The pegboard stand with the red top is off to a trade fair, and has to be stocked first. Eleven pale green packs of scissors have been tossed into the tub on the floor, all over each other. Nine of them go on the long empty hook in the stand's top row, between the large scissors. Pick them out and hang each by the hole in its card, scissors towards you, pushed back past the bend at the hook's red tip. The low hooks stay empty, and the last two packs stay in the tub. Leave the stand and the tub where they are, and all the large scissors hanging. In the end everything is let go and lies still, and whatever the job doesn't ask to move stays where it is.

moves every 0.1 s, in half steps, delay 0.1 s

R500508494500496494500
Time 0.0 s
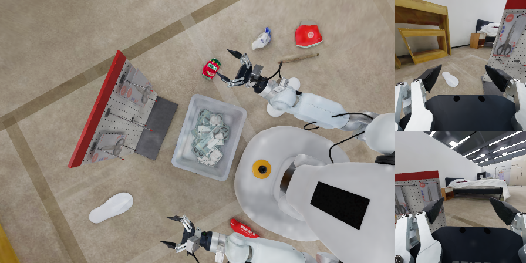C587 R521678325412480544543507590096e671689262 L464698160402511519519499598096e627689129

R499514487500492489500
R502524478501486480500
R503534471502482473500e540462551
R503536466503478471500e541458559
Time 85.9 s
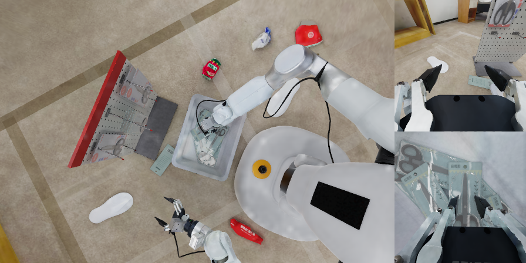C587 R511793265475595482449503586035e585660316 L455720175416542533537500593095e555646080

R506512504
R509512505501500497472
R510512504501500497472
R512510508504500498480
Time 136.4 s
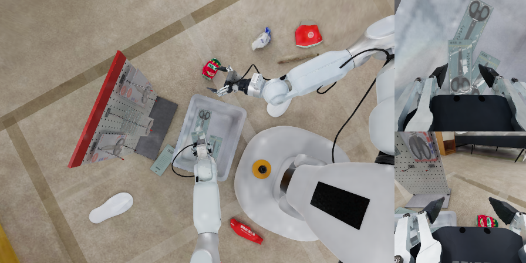C587 R514720322416542534537500593095e651648329 L504784246496594535598496520057e510658146

L487548495497500499478
L490536491498500501487
L501536497
L505532496
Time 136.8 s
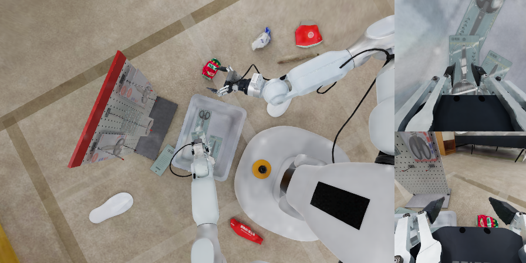C587 R514720322416542534537500593095e651648329 L503793245497594534598496520036e511660153

L502520495e499500518
L502512499e496494517
L499510498
L502510495498500501472
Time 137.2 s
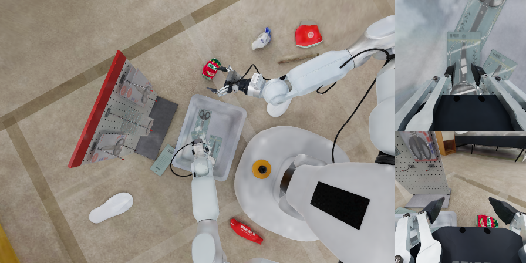C587 R514720322416542534537500593095e651648329 L502795246497594535598496520035e511661155

L503508490497500499472
L504508490497500499479
L505506491497500499490
L505506491497500499490
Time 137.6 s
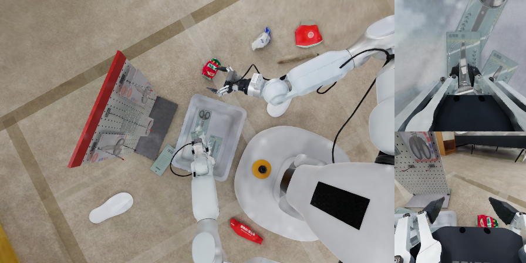C587 R514720322416542534537500593095e651648329 L502795246497594535598496520018e511661155

L505506491497500499490
L505494491
L503480492
L501458497
L497438503
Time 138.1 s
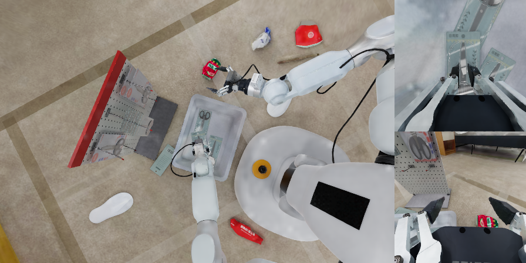C587 R514720322416542533537500593095e651648329 L503792244497594533598496520019e510658153

L499432507
L499436509e478452488
L501462508e484466498
L500484504
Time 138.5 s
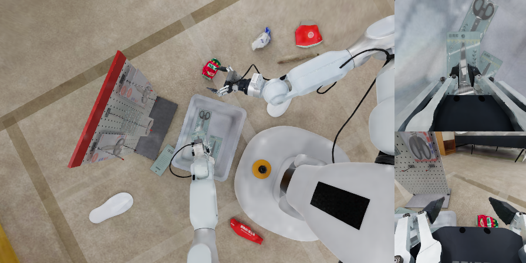C587 R514720322416542533537500593095e651648329 L502781245497594533598496520019e507652151

hold
hold
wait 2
L493468503509494505490
L488438507517490510490
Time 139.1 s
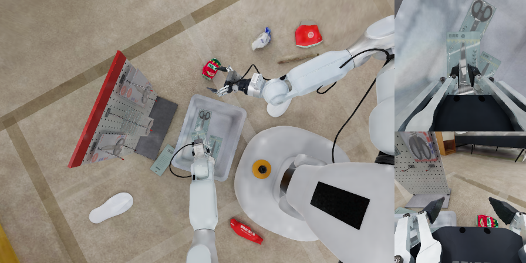C587 R514720322416542533537500593095e651648329 L502779245495594535598497522019e506650147

L487416512525486514490
L491406515530484516490
L492412512532484515490
L492420512531484513490
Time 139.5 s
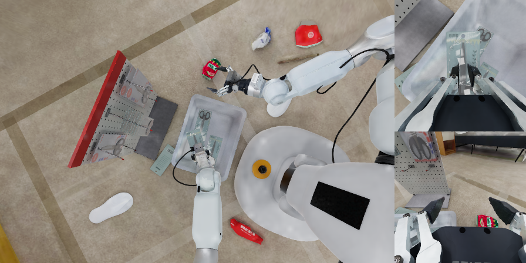C587 R514720322416542533537500593095e651648329 L497762246479583551594503533019e508647135

L493428509529482514490
L491428510529480514490
L493430509529482514490
L489430509528482516490e529526460
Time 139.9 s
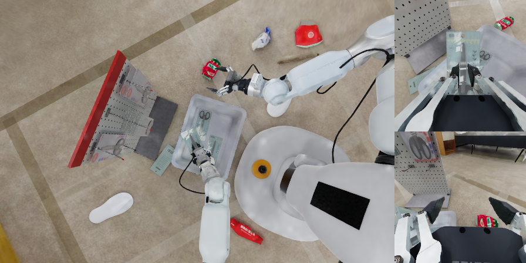C587 R514720322416542533537500593095e651648329 L493747247462568563588505547019e512648124

L486430508528482516490e529530466
L489430509528480516490
L484428509527480519490
L489430509527482519490
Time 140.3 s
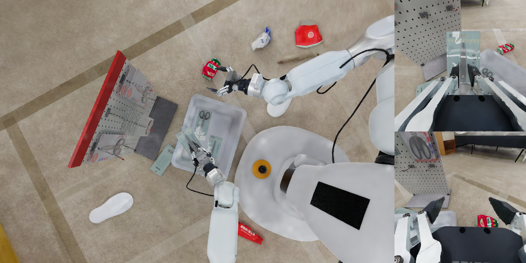C587 R514720322416542533537500593095e651648329 L488730248442545568578506562019e516654120

L487430510527482519490
L487430512527482519490
L487430512525482520490e521544509
L487430510524482522490e522546512
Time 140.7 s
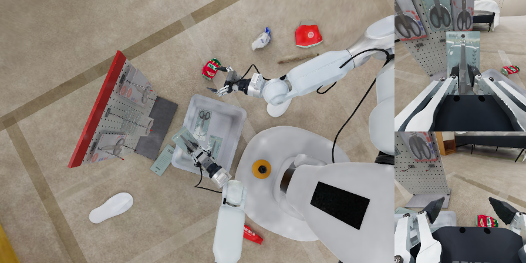C587 R514720322416542533537500593095e651648329 L485715249428522566568505573019e519660122

L481432508522480523490
L479432506521480524490
L481432508521482526490
L481434508520482527490e533554528
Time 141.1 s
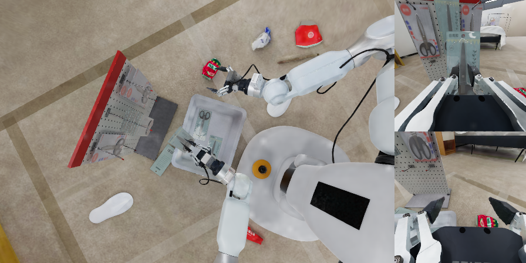C587 R514720322416542533537500593095e651648329 L482701250418501558558505581019e522668127

L481436506517480525490e544562527
L477436501519478525490
L474432504520478527490
L473434507520480527490e542554545
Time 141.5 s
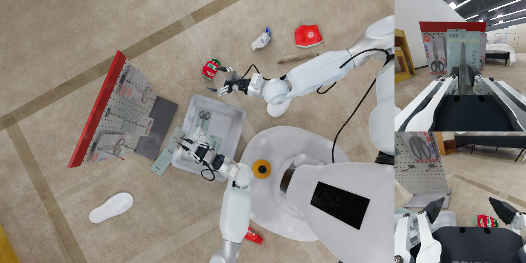C587 R514720322416542533537500593095e651648329 L478685251413474543544503590019e528678135

L455444516515484522490e546552538
L433462517510486513490
L444474512506490508490
L469486508e526522511
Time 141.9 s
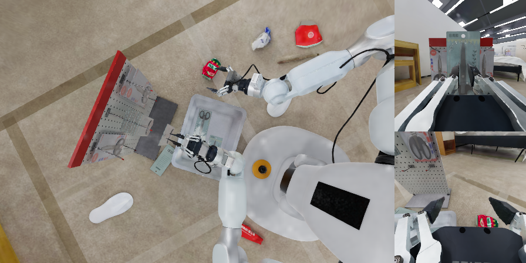C587 R514720322416542533537500593095e651648329 L469678254413465534537501593019e533684141

L485496506e537528500
L483502501
L484498502
L491498504e520514501
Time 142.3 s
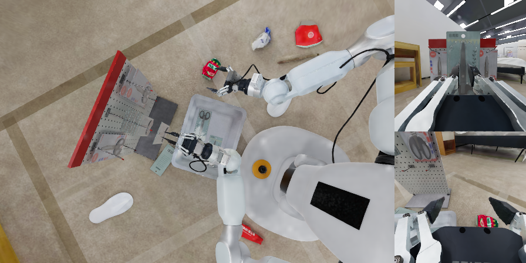C587 R514720322416542533537500593095e651648329 L466677255413464534536501593019e536687142

L494496502e521514498
L497502499
hold
hold
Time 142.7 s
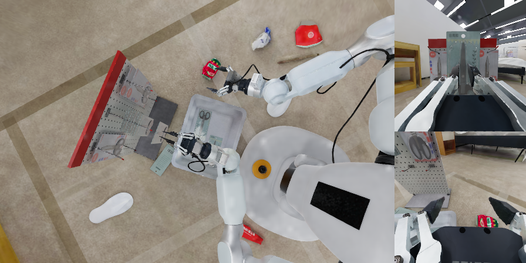C587 R514720322416542533537500593095e651648329 L466677255413464534536501593019e538688142

hold
L496504502
L491506504
L489506505499500498490
L487502505e516512507
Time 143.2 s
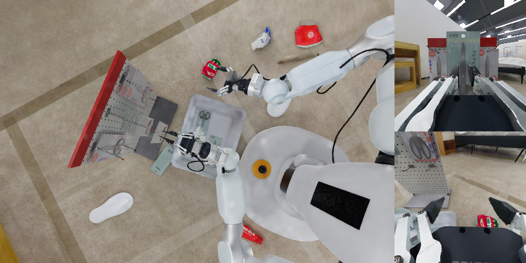C587 R514720322416542533537500593095e651648329 L465679256413465534536501593019e538688143

L487500505e516512508
L487506501
L488506503
L487504505
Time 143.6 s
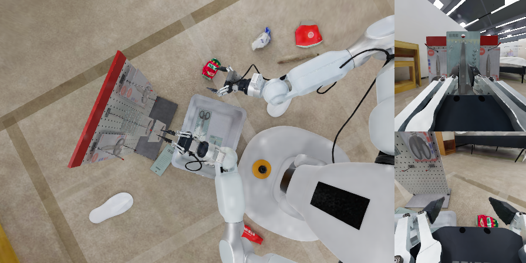C587 R514720322416542533537500593095e651648329 L462679257413465534536501593019e540689144

L486502503
L484502504
L486504503e506504508
L487502505e506504510
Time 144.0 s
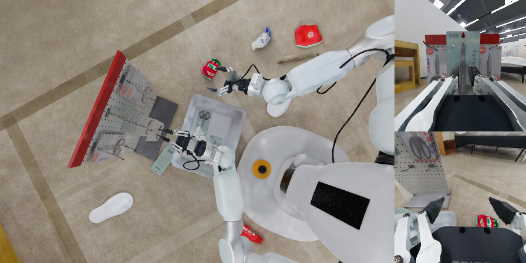C587 R514720322416542533537500593095e651648329 L460680258413465534536501593019e540690145

L492502501
hold
hold
hold
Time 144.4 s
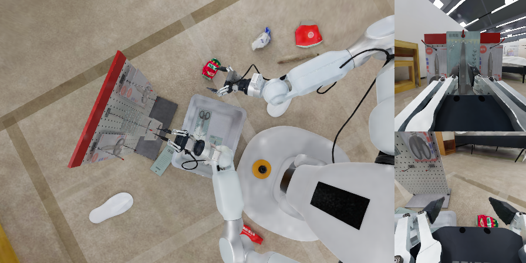C587 R514720322416542533537500593095e651648329 L459680258413465534536501593019e540690146

hold
L487502505
L474504511
L463500511
L460498512
L475498508500498500514
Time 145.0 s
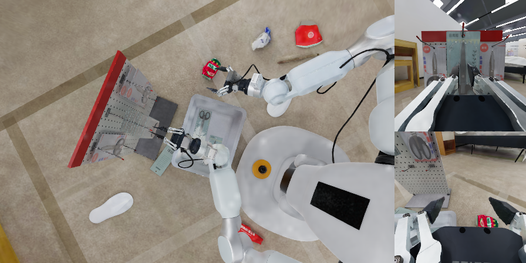C587 R514720322416542533537500593095e651648329 L453681260413465534536501593019e539689149

L490498502500498500514
L498498501500500500512
L497500499500500500505
hold
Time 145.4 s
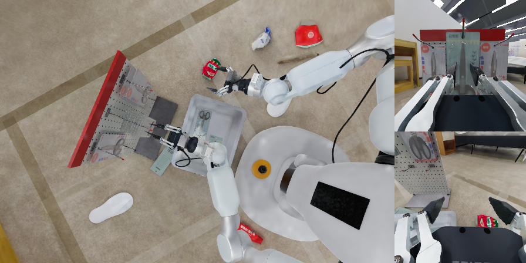C587 R514720322416542533537500593095e651648329 L452681261413465534536500593031e538689150

hold
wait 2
L518504491500500500540
L537510485499502498540
L556528484493508494540
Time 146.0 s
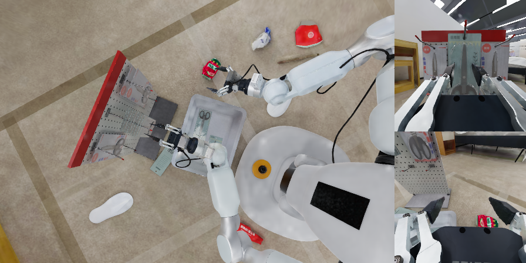C587 R514720322416542533537500593095e651648329 L455681259412465534536501593058e539689147

L564538482492512490537
L561536481492512490526
L555544486488518486515
L549556488483524479505
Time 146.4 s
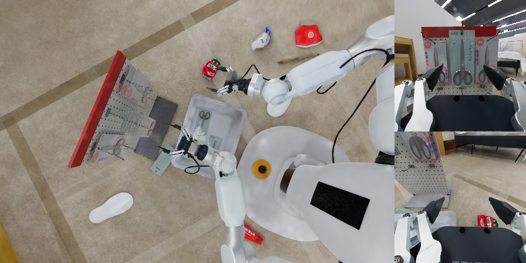C587 R514720322416542533537500593095e651648329 L466691255414478546547505588095e541688135

L532536489488516487500
L534532495488518487500
L541550494483524481500e509478438
L545562484480526478500e510472429
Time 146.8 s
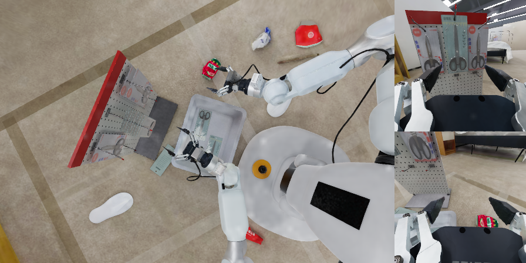C587 R514720322416542533537500593095e651648329 L472701253421494561560508580095e542683122

L546560486482526477500
L543556484481524480500
L546558486479526480500
L530532494487516488500
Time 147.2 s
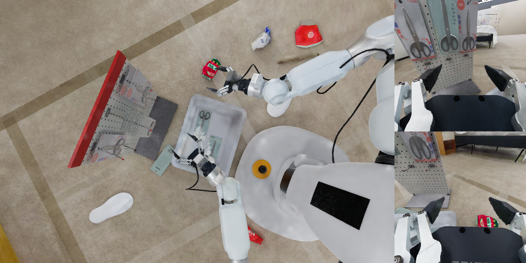C587 R514720322416542533537500593095e651648329 L480712251432513572573508568095e541677112

L525530492487516490500
L540548492482522483500
L525536488485514489500
L527532493485516491500
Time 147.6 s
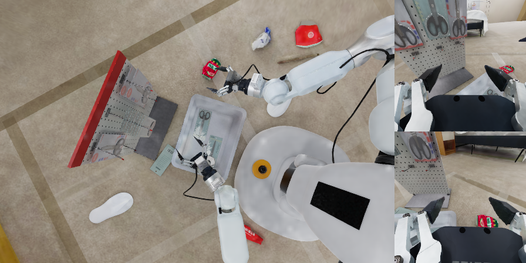C587 R514720322416542533537500593095e651648329 L485720249443527577582509557095e540671106

L540550492481522486500e499480481
L525538488485514491500e502488484
L526536489485514491500
L539552489478522488500
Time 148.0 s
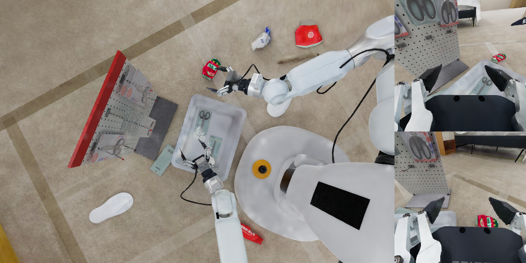C587 R514720322416542533537500593095e651648329 L492730247456541580589508545095e538668104

L524536490484516492500
L521536489484516493500
L537554485477522492500
L523542486482514494500
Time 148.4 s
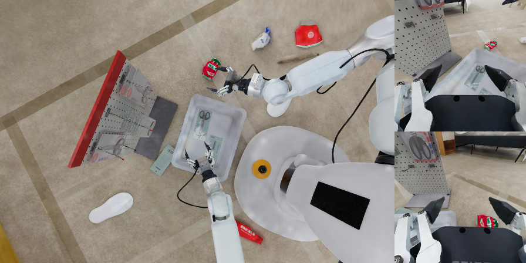C587 R514720322416542533537500593095e651648329 L497738246468553579594508533095e536665104

L524540490482514494500
L536554487475522493500
L525538492483516496500
L525538492484516498500e495506513
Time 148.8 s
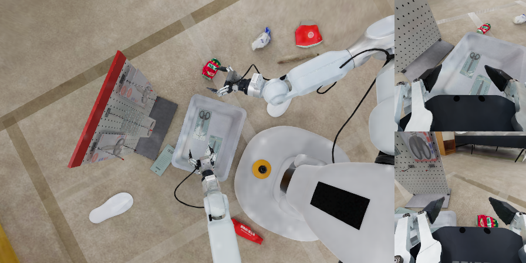C587 R514720322416542533537500593095e651648329 L501746243479564574597508521095e533664105

L538554487474522495500e487508521
L523536493483514496500
L521534494484516498500
L535554486475522497500
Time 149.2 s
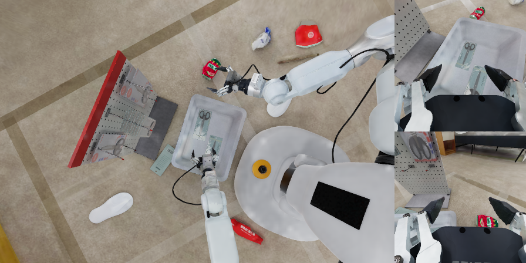C587 R514720322416542533537500593095e651648329 L507754241489574566599507508095e530664109

L542562487471526497500
L540560488471526497500
L525538492482516499500
L520532492485514500500
